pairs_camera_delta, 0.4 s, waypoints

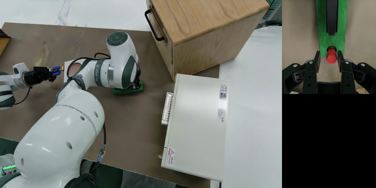R -16 -53 822, 18 36 92, -3 -93 37, 36. L -438 -119 846, 96 -23 -13, -21 -34 -92, 15. Camera 810, -18 -33 -93

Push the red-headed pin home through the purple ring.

R: position x=+2 y=-1 z=+9 rotation rx=+1.4 ry=-0.2 rz=-0.4 grip=+1 | L: rotation rx=-0.1 ry=-0.1 rz=+0.0 grip=-15
